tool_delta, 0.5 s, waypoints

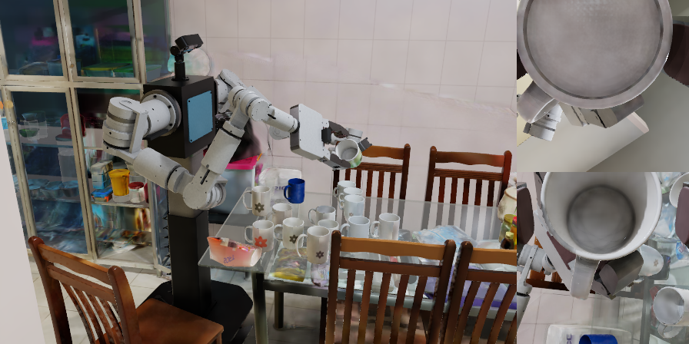R 303 494 1579, 68 45 58, -4 81 -59, 101. L 335 528 1633, -19 -30 -94, 79 -62 4, 71. Camera 912, 0 34 94, 100 0 0

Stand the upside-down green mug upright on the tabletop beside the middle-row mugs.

R499501523500500500500 L499498500501499501461
